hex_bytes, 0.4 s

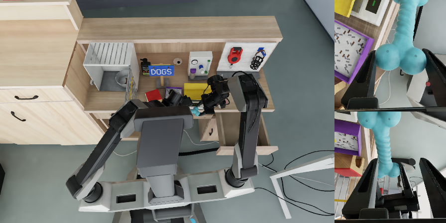R 157 870 457, -46 89 -1, 16 8 -98, 48. L 65 895 462, 48 80 37, 40 18 -90, 54. Camera 997, -1 89 46, 100 2 0

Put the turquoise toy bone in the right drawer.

8008008008008008008C280586E8567C77F883BE0F
